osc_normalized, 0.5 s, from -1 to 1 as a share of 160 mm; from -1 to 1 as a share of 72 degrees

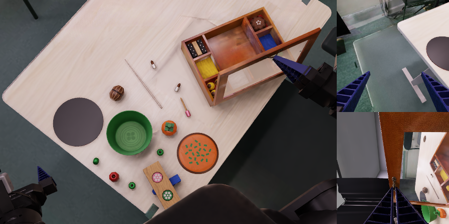R 312 -421 233, 95 31 2, 3 -1 -100, 7. L 431 231 86, 79 -10 -60, -15 -99 -3, 103. Camera 136 -16 1105, 23 -14 -96, -54 -84 0

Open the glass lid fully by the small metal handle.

[-0.166, 0.022, -0.025, -0.013, -0.114, -0.024, 0.96, 0.000, 0.000, 0.000, 0.000, 0.000, 0.000, -1.00]
